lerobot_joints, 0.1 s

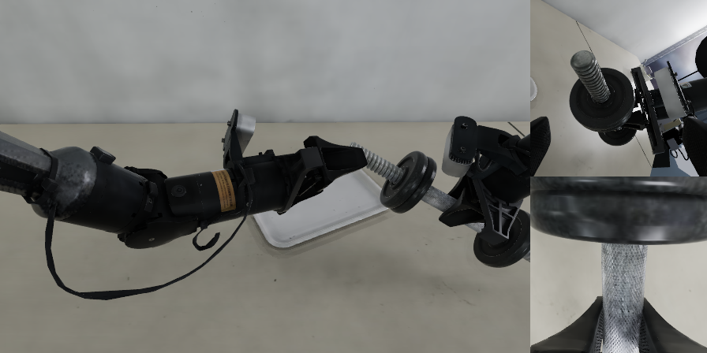R joints -8 90 -52 28 46 -92, 318 -275 109, 25 27 -93, 90 -43 12, 24. L joints -41 109 -48 34 -53 -75, 308 -87 190, 39 -91 -13, -46 -31 83, 99. Camera 13 -10 446, 75 2 -66, 1 -100 -2
{"right_j1.pos": -8.3, "right_j2.pos": 90.2, "right_j3.pos": -51.7, "right_j4.pos": 27.7, "right_j5.pos": 46.2, "right_j6.pos": -91.6, "right_grip.pos": 24, "left_j1.pos": -40.9, "left_j2.pos": 108.7, "left_j3.pos": -48.1, "left_j4.pos": 34.1, "left_j5.pos": -53.4, "left_j6.pos": -75.1, "left_grip.pos": 99}

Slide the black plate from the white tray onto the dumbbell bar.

{"right_j1.pos": -9.6, "right_j2.pos": 93.7, "right_j3.pos": -56.1, "right_j4.pos": 20.5, "right_j5.pos": 46.3, "right_j6.pos": -77.7, "right_grip.pos": 0, "left_j1.pos": -39.5, "left_j2.pos": 105.9, "left_j3.pos": -44.9, "left_j4.pos": 35.8, "left_j5.pos": -54.9, "left_j6.pos": -76.1, "left_grip.pos": 100}
